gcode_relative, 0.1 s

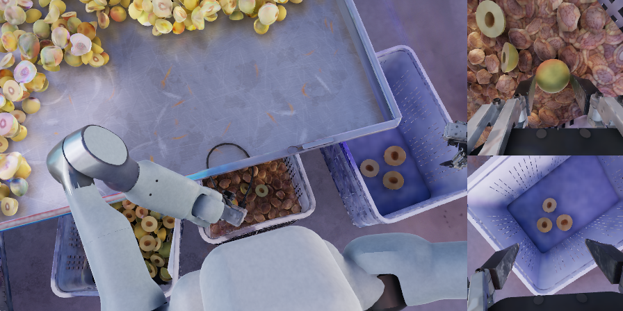R 225 -616 418, 11 11 -99, 88 -46 5, 86. L 268 -9 183, 11 -25 -96, -75 61 -24, 44. Camera 84 31 1438, 26 -7 -96, -26 -96 0

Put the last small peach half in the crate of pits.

T1 G91 G1 X0.0 Y0.0 Z0.0 A0.0 B0.0 C0.0 S87.0
T2 G91 G1 X0.8 Y-0.6 Z0.2 A0.2 B-0.2 C0.1 S56.7
